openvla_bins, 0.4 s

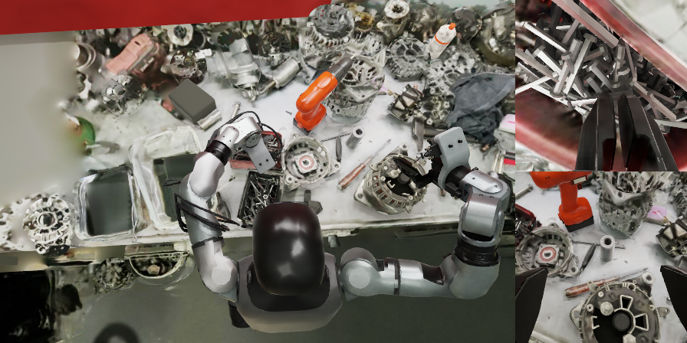R 328 -42 717, -35 -49 80, 91 -40 16, 82. L -14 -61 981, 5 22 97, -87 50 -7, 5. Camera 958, 0 -30 -95

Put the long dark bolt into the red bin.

128 128 128 128 128 128 255 128 128 128 127 128 128 0
